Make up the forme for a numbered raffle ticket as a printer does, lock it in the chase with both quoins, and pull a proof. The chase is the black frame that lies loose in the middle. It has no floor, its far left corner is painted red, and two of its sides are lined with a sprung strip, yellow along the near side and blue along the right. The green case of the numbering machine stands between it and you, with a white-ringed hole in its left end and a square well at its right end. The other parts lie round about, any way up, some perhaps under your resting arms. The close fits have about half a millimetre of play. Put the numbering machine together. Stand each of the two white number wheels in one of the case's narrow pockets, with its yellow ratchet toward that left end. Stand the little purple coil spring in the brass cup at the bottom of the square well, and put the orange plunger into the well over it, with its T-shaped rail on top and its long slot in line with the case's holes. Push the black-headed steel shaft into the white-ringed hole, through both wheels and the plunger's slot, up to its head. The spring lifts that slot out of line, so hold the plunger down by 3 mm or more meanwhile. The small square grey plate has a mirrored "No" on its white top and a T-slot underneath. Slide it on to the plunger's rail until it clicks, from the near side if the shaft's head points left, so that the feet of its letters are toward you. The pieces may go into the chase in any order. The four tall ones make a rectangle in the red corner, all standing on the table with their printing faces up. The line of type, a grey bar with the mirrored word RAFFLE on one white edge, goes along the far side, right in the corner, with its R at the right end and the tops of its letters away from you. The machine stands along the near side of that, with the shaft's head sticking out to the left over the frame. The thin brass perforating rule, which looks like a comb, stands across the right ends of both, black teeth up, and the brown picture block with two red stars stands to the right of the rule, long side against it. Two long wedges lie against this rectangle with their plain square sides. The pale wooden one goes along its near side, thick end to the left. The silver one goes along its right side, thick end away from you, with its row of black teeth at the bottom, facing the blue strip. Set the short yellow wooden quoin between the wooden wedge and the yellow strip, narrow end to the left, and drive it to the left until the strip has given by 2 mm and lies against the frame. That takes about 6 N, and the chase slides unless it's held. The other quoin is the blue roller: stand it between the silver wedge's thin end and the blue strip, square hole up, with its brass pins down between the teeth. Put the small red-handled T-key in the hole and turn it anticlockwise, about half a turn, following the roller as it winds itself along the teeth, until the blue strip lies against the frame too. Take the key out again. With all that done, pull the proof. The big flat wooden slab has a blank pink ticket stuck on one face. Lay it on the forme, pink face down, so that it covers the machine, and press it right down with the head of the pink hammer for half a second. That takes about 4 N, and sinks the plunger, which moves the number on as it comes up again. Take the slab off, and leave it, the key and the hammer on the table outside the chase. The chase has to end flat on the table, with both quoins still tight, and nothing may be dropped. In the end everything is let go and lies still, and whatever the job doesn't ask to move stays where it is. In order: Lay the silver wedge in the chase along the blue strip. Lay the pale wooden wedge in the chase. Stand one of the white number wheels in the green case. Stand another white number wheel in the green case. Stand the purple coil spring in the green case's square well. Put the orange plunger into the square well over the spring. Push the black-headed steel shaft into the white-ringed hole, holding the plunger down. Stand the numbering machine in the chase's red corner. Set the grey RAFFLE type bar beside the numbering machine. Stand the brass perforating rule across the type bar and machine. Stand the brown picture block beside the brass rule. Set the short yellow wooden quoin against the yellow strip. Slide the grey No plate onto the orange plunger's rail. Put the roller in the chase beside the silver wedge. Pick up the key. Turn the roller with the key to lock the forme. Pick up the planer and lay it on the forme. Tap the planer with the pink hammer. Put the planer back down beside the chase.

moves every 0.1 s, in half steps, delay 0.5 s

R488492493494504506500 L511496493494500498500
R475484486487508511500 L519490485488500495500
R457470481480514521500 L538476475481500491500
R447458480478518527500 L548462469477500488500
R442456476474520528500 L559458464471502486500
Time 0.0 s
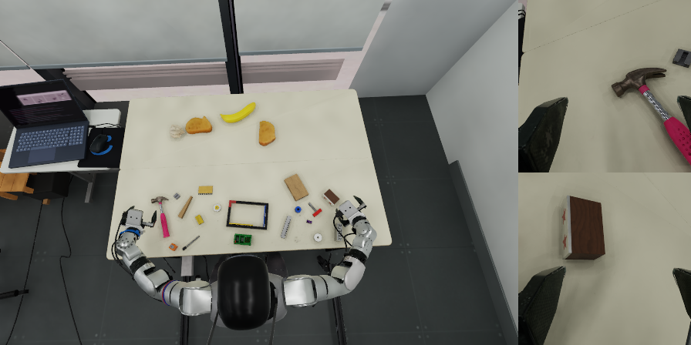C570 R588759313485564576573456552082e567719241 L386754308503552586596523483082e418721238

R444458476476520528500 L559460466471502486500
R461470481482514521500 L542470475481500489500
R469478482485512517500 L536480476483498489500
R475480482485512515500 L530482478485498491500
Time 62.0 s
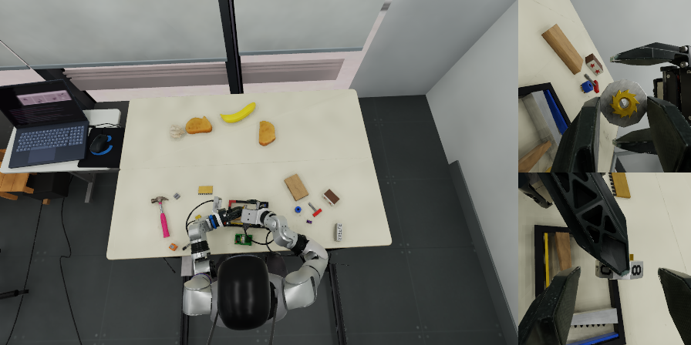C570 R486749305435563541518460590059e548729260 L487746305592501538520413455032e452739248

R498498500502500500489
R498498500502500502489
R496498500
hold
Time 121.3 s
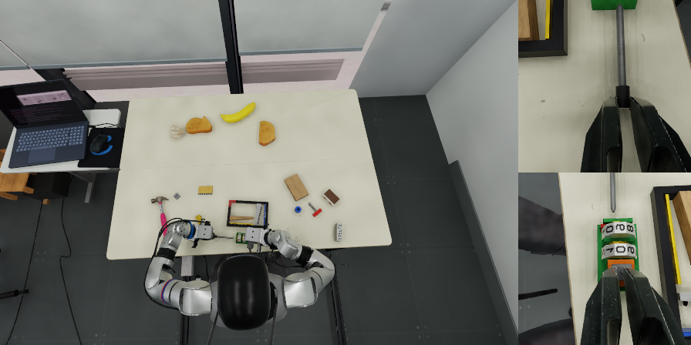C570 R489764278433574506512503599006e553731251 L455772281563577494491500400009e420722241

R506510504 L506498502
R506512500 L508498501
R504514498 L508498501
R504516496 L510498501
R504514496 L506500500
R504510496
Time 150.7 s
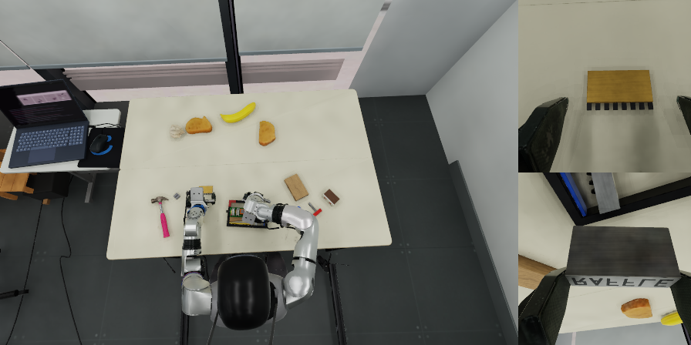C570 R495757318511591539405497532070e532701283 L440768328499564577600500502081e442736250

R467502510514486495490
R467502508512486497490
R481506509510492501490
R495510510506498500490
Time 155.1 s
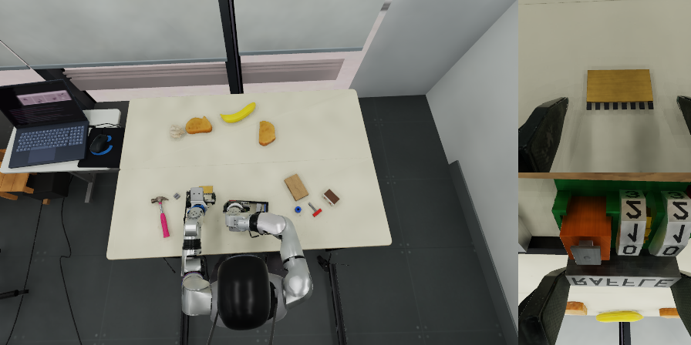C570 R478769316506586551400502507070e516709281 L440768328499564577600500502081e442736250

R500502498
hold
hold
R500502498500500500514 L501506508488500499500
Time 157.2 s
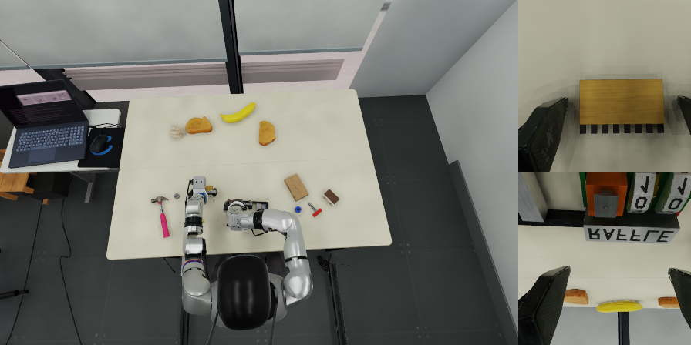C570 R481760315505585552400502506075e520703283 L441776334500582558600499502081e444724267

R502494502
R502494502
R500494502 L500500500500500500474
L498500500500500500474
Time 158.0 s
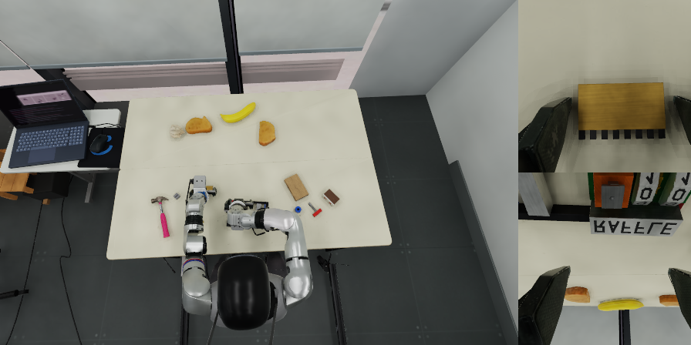C570 R481759316505586552400502506075e521702283 L441776335500582557600500501065e445723268

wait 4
R504496494503502514500 L500482500
R507490488504502528500 L500466500
R509486483505502540500 L519448493501502484490
R502480478507498547500 L537438489500502468490
R496478474507496549500 L552444480499504456490
R498476474507498549500 L556452478497506452490
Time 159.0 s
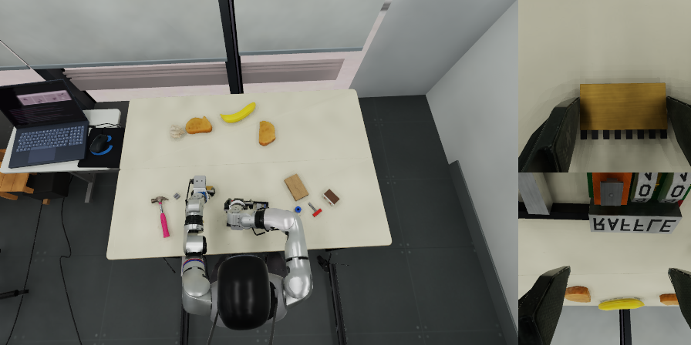C570 R482758315504586551400500508075e524702283 L441776334500583556600500501062e444723268

R494474474506496551500 L558460474498506450490
R500472476508498551500 L558460476498506450490
R500470476508498551500 L558460474498506448490
R498468476508498551500 L560458474498506448490
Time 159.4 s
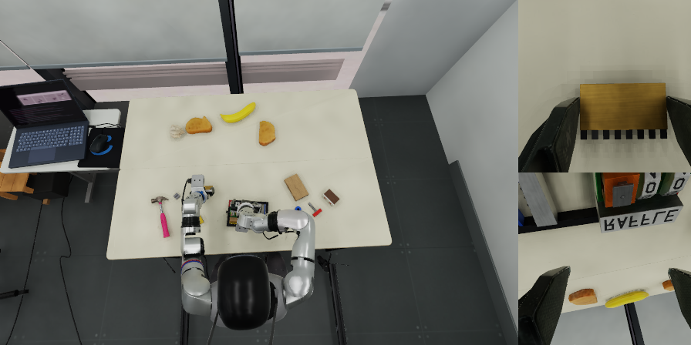C570 R486756313486583554403476511075e535704282 L444768332509583555599488501062e442724266

R500468476508498551500 L560458474500506446490
R500468476510498551500 L562456474500506446490
R500468474510498551500 L558456474500506448490
R500466474508498551500 L558456474498506448490
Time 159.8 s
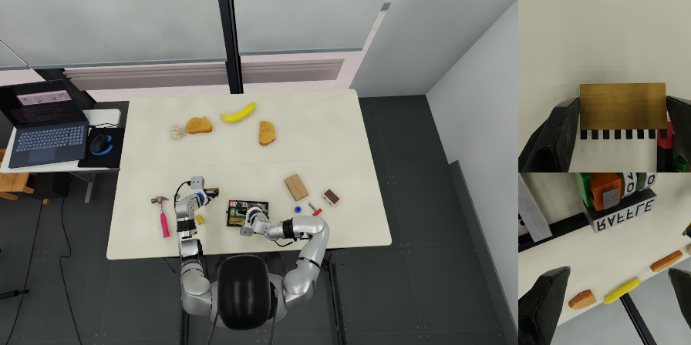C570 R487753309464574556414450511075e547707277 L452762327533579552592462499062e441725264

R504466476508500551500 L556456472498506446490
R504468474506500551500e534520450 L558454472500506446490
R506470472506500551500 L560452470500508444490
R506468472507498549500 L558450472500508446490
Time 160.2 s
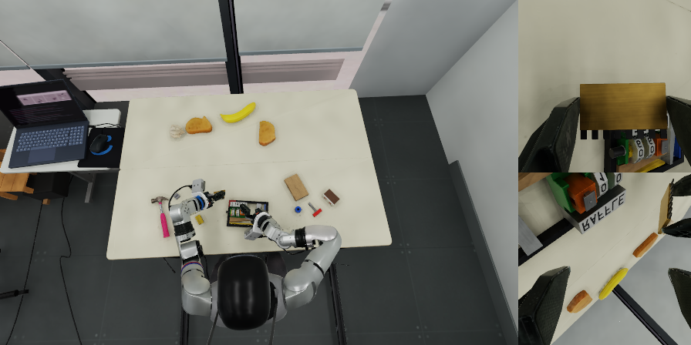C570 R489749306446559560432427510075e556710270 L461756323555567550578437499062e441727263

R506468472507498549500 L558450472500508444490
R506470470504498550500 L556450472498506444490
R508476470504500550500 L552450472498504444490
R512484475505500546500 L550448473500504448490
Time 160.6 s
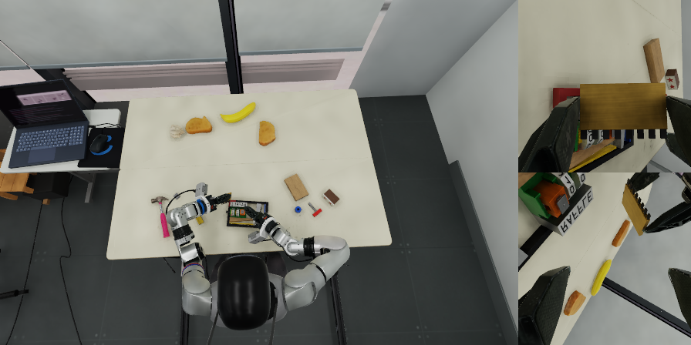C570 R491745302433538564456410508075e562713262 L470751318573551547558418499062e442730260

R508490478504500532500 L533460482501504462490
R501504484501498520500 L527464486502504466490
R497514486497498510500 L525472486500502468490
R497520486495498508500 L527472484500502468490e496512478
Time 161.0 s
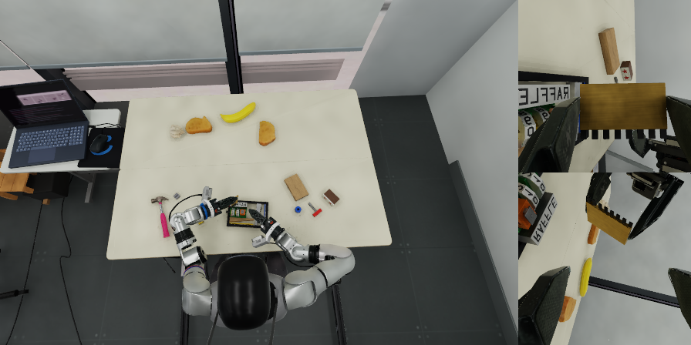C570 R493739299426514566484401503075e565715256 L479745313586529543532405500062e444732257

R497520486496498506500 L523472486500502472490e491508479
R497518484496496506500 L515476491501502480490
R497512486494496504500 L517482493503502482490
R497510486494498504500 L508494495503500484490
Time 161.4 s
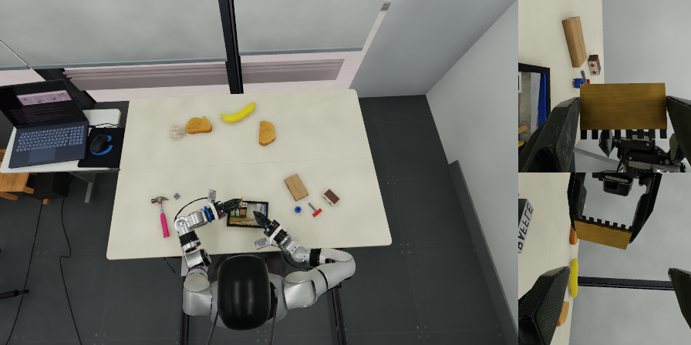C570 R494738298425502566497400499075e565716254 L484741310590513541514401500062e446735255

R497508486494498502500 L508506495501500488490
R497506486 L508510495501502490490e485500491
R497506486494498502500 L504508496501500492490e480498493
R497506488 L502504498
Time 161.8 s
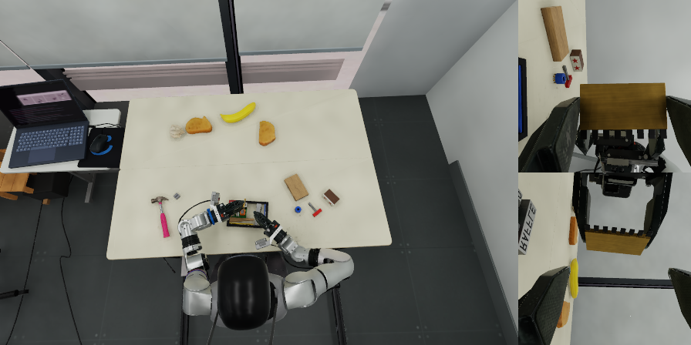C570 R494740298425500566499400498075e564718253 L487738309591504541504400501062e445736253

R498504494 L506492496501500492490
R500502496 L502488498501500490490
L500488500501500490490
L500488500501500492490
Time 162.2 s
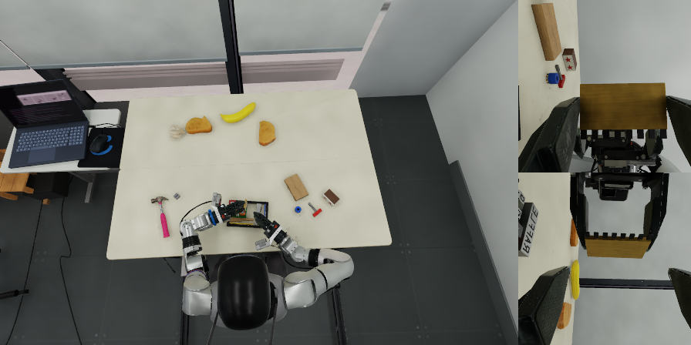C570 R494740297425501566499400500075e564718253 L487741308591502540502400500062e444736252

L500492500
L500492500
L500494500
hold
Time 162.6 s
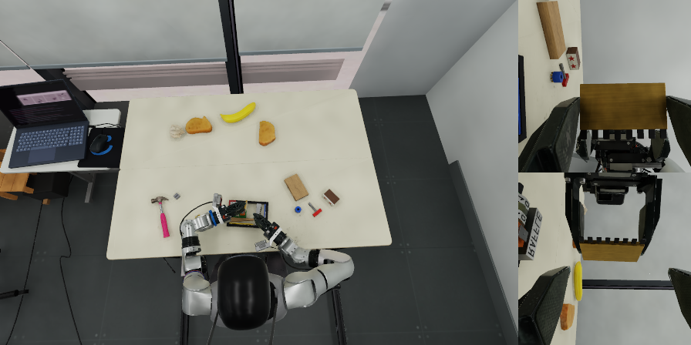C570 R494741296424501565500400501075e565718253 L488741308592501540500400500062e443736251

hold
hold
hold
hold
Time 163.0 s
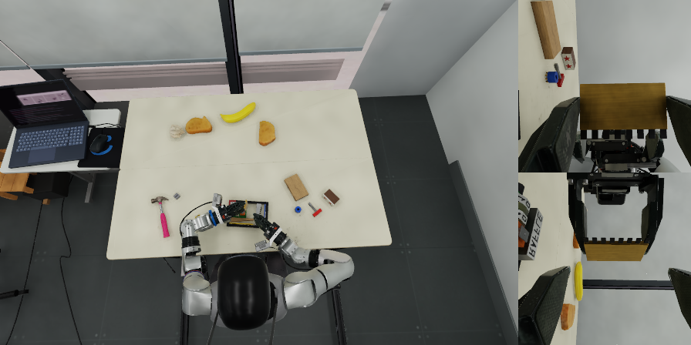C570 R494741296424501565500400502075e565718253 L488740308592499540499400501062e443735251

R487500509500500500507
R477498516500500498507
R470496522502500498505
R476498522
R485498515
R489498515
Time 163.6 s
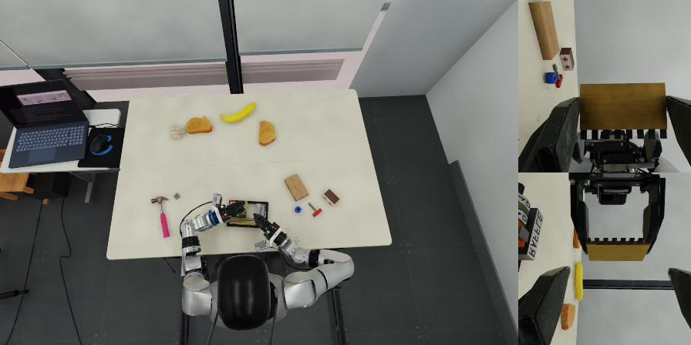C570 R494741296424502565499400502077e564718253 L488740308592499540499400500062e443735251

R487496515
R485494517
R485494517
R487494517
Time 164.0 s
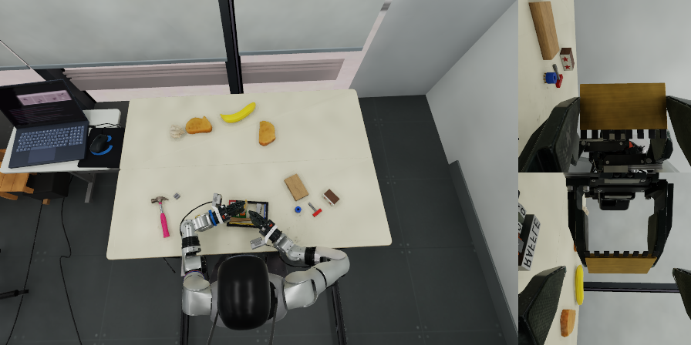C570 R490741299424503565498400502081e562720256 L488740308592499540499400500062e443736251

R487494517
R489496513
R493494510
R496494506
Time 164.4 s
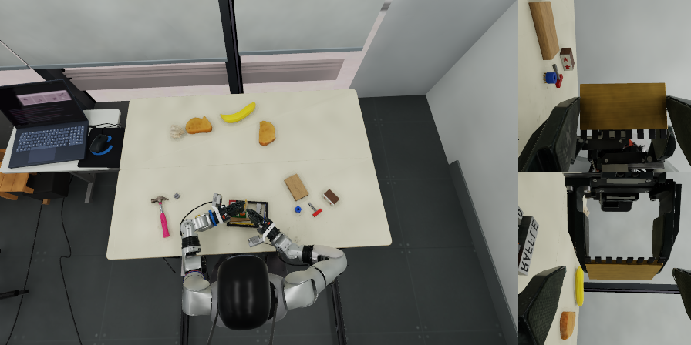C570 R487741301424503565498400503081e560721257 L488740308592499540499400500062e443736251

R498492506
R498492506
R498492506502500502469
R498494504502500500469
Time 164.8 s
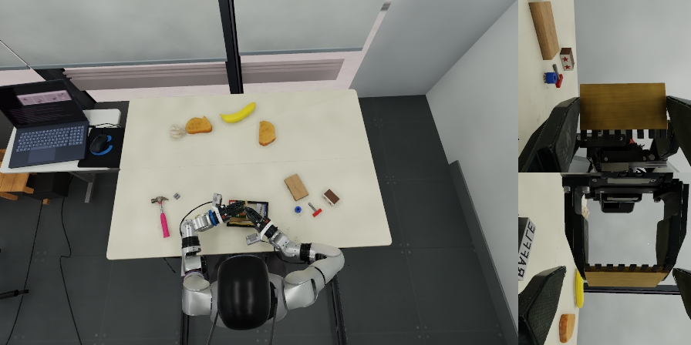C570 R486742302424503565498400503081e559722258 L488740308592499540499400500062e443736251

R498496502500500500481
R498500500500500500489
R498500500500500500489
R498500500500500500489
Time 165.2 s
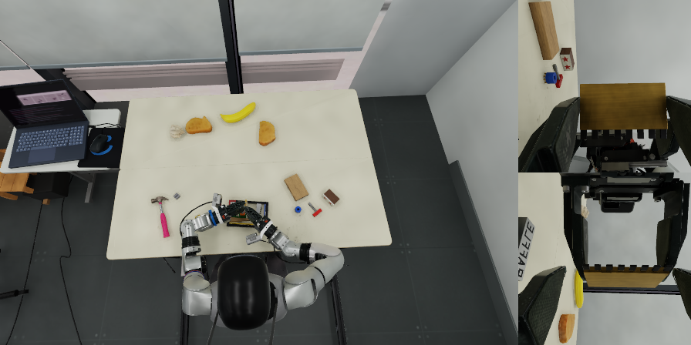C570 R486741303425503566498400502070e558722258 L488740308592499540499400500062e443736251

hold
hold
hold
hold
L502500498500500500514
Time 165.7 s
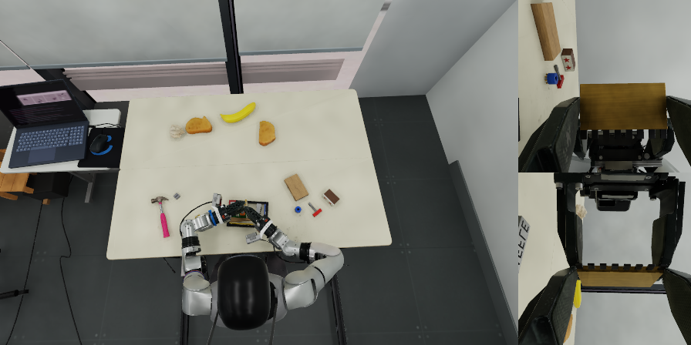C570 R486741303425502566499400501062e558722259 L488740308591499541499400500062e443736251

L502500498500500500512
L488500493500500500508
L473506490
L457496487
L449488486
L459474491e467490488
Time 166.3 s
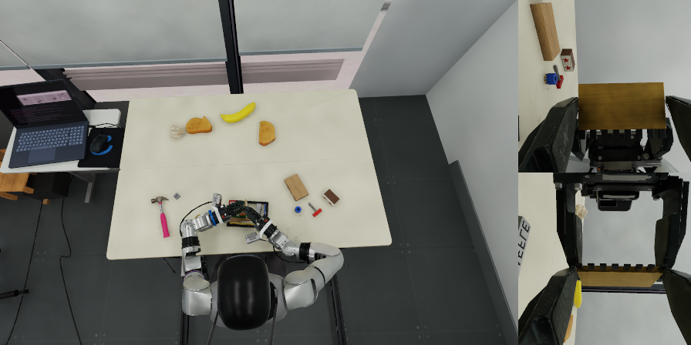C570 R486741303425503566498400502062e558722259 L488740308592498540498400500072e443735251

L472464498e480492497
R504504500488500501490 L488474501
R504510502476498502490 L492488503
R504514504462498505490 L492500503
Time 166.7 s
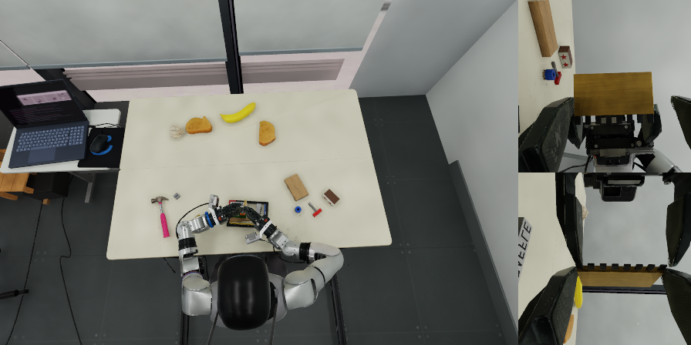C570 R485741303425503566498400502062e558722259 L483738306592497540497400500072e440735250

R502512506457498507490 L494502504
R502512504453498509490 L496502504
R500512504453496509490 L496502504
R502512504453496507490 L496502502
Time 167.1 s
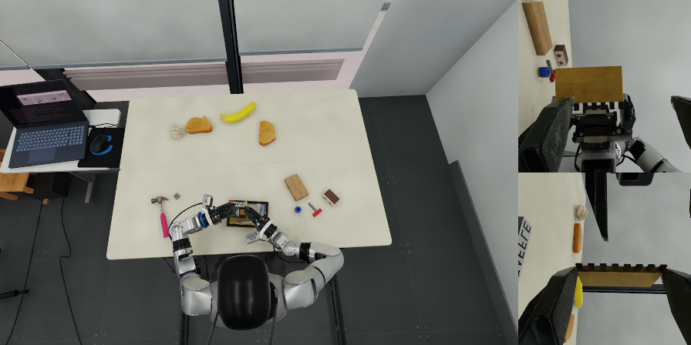C570 R486742303425506565499400507062e559721259 L480734305592498539498400499072e438734250

R502510506455496507490
R504512506455498507490
R504512506455498509490
R504512506453498509490
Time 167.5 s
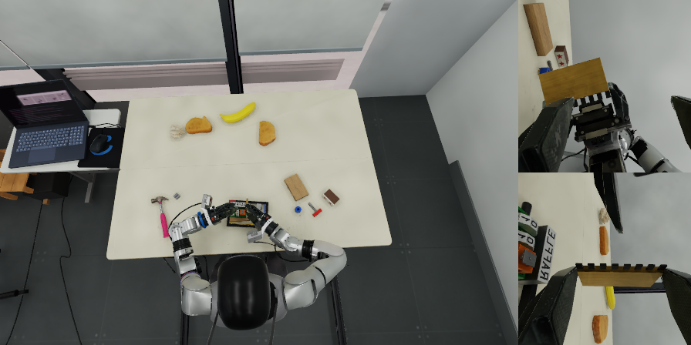C570 R487745304423520561502405532062e560719259 L479734305592498540498400500072e439735250

R505510508453498507490
R503508508455498507490
R505508508455498509490
R503508508455498509490
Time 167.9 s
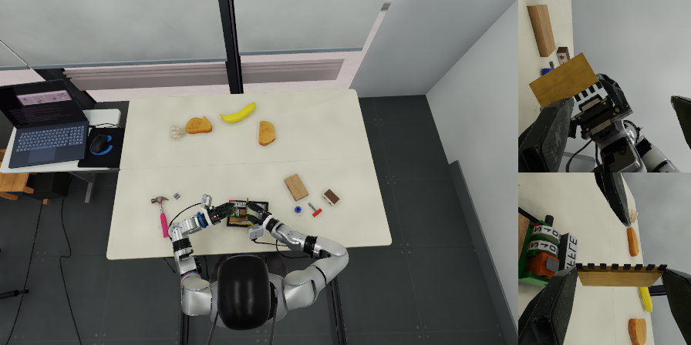C570 R487747304421532553504417556062e561717261 L479734305591499540499400500072e439735250

R502506506455498509490
R500504506455498511490
R502504506455498511490
R501504508455498511490
